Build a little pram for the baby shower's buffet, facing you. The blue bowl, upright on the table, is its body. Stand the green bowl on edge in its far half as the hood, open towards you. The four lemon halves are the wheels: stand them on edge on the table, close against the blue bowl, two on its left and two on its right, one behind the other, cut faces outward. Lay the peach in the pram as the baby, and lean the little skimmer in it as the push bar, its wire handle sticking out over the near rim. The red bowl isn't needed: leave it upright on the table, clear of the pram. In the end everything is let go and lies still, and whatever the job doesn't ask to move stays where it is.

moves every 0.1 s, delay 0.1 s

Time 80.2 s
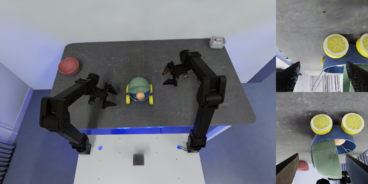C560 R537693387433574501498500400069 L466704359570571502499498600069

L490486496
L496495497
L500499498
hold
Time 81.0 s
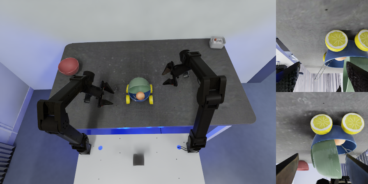C560 R537693387433574501498500400069 L463699358570571501500499600069

hold
hold
hold
hold
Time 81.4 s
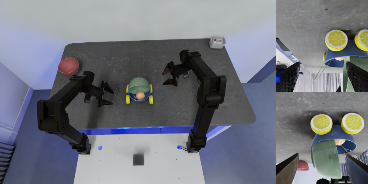C560 R537693387433574501498500400069 L463699358570571501500499600069

hold
hold
hold
hold
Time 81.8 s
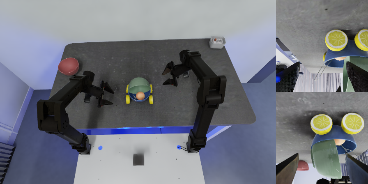C560 R537693387433574501498500400069 L463699358570571501500499600069

done
